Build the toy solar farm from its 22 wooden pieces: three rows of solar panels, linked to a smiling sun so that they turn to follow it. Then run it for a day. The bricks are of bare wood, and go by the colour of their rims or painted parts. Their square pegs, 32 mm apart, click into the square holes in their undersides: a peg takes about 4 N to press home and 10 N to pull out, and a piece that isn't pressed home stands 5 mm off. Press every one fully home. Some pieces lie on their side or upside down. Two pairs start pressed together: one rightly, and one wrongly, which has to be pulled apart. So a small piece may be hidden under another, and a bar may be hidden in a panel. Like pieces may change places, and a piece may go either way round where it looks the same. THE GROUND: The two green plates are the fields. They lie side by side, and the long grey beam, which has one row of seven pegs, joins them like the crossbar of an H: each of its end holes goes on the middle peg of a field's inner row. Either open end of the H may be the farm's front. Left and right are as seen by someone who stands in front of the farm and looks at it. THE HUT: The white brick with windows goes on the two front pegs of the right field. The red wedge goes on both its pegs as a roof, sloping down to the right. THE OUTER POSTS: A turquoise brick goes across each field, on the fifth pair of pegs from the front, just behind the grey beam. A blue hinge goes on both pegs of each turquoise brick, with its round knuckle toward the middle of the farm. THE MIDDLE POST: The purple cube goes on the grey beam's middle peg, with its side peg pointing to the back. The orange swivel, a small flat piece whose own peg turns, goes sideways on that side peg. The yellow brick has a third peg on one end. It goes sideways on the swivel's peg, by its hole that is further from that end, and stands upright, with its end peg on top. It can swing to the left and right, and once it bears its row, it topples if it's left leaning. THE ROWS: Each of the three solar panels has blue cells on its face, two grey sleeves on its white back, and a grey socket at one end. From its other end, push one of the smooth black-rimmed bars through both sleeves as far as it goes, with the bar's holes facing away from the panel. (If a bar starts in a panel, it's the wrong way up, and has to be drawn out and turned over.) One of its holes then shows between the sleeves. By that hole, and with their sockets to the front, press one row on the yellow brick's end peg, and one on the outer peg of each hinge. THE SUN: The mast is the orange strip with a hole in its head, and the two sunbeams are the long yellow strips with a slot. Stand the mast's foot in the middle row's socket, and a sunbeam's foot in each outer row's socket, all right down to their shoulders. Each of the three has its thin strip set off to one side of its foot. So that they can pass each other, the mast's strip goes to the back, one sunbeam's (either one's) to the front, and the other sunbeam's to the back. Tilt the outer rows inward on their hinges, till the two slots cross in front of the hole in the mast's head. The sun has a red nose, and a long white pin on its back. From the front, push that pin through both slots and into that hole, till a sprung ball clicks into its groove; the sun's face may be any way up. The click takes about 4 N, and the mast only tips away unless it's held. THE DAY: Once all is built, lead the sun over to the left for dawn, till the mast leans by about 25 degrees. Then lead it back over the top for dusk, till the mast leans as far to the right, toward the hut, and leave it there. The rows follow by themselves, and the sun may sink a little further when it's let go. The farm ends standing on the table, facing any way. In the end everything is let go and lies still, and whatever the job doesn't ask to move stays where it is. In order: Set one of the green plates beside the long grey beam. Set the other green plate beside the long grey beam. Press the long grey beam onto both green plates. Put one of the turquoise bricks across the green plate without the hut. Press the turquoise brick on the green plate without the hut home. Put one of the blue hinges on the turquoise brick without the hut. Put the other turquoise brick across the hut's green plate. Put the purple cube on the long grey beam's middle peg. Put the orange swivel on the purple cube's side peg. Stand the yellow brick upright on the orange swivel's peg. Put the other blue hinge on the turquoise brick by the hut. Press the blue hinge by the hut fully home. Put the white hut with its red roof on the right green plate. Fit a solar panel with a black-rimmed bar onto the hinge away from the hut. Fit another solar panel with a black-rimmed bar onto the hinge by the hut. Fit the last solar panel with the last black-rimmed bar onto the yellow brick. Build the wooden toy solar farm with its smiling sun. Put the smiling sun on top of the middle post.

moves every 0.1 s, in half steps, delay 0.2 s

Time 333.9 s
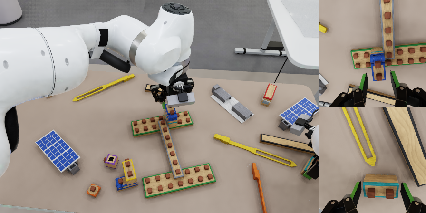C551 R623681334500600500569500572080e598551238 L510659382500600500403500478049e425570300

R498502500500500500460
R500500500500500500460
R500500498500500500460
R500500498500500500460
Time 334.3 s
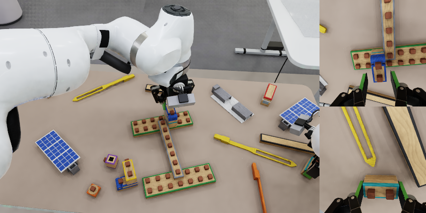C551 R622682334500600500569500572066e598551238 L511660382500600500402500478049e425571300

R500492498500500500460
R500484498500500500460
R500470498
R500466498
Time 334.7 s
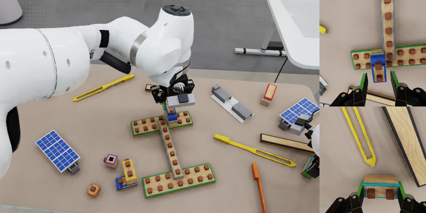C551 R622681334500600500569500572064e598551238 L511660382500600500403500478049e425571300

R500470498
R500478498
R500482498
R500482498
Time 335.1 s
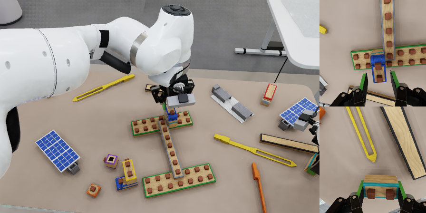C551 R622675334500600500569500572064e598551233 L511660382500600500402500478049e425571300

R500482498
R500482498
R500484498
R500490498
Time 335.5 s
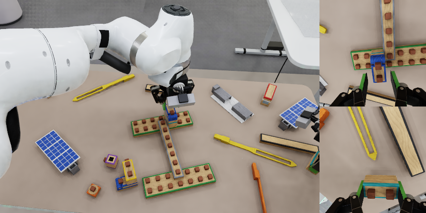C551 R622672334500600500569500572064e597551231 L511660382500600500402500478049e425571300

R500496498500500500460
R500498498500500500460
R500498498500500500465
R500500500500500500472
